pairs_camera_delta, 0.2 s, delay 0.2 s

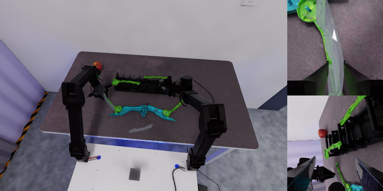R 121 -72 986, -70 -29 65, 32 69 65, 62. L -271 18 1074, 31 71 63, -89 45 -6, 25. Camera 941, 0 -57 -82

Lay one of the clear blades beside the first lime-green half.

R: position x=+22 y=-15 z=+22 rotation rx=+5.5 ry=+14.0 rz=-13.0 grip=+1 | L: position x=-3 y=+7 z=+10 rotation rx=+0.8 ry=-2.4 rz=+4.7 grip=-13
